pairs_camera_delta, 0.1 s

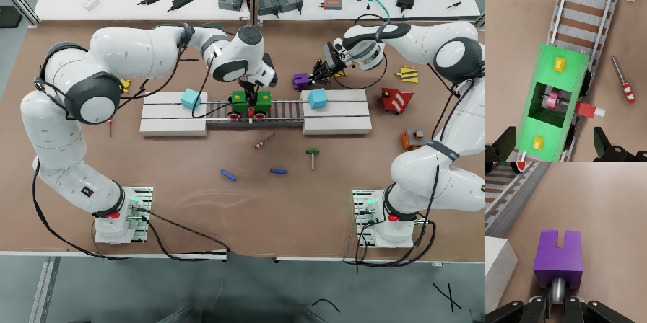R 319 -381 1358, -68 37 63, -16 -92 36, 17. L 19 -261 1142, 0 27 96, 26 93 -26, 88. Camera 1157, -2 -36 -93

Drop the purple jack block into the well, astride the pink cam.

R: position x=+0 y=+0 z=+0 rotation rx=+0.1 ry=+0.0 rz=+0.0 grip=-17 | L: position x=+16 y=-12 z=+15 rotation rx=-6.5 ry=+4.9 rz=+11.3
